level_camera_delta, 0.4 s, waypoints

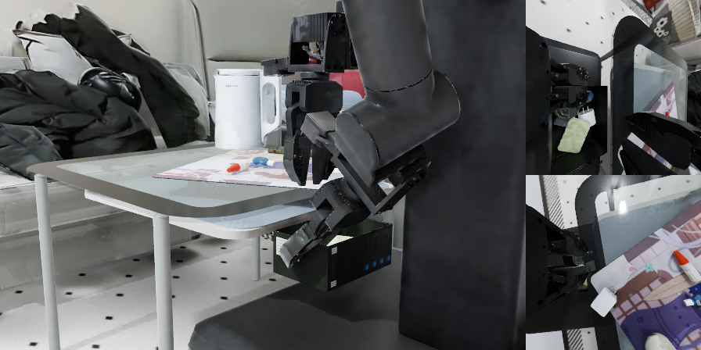R 79 169 877, -5 100 1, 83 3 56, 22. L 52 276 786, -47 74 48, 72 0 69, 2. Camera 198, 0 18 98, 100 0 0

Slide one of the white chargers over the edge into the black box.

R515476564497528507494 L500500500500500500498
